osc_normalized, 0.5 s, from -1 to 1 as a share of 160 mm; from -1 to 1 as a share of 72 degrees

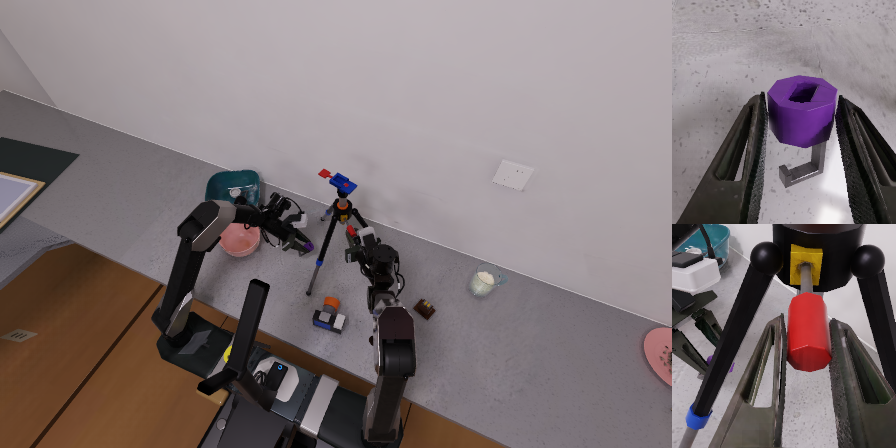R 404 -78 282, 67 73 -12, 74 -68 0, 19. L 410 88 97, 17 -75 -64, -93 -34 16, 33. Camera -161 -277 1152, 54 24 -81, 41 -91 0

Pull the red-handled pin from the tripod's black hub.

[-0.003, 0.004, -0.004, 0.000, 0.000, 0.000, 1.00, -0.255, 0.146, -0.162, 0.150, 0.115, -0.047, 1.00]
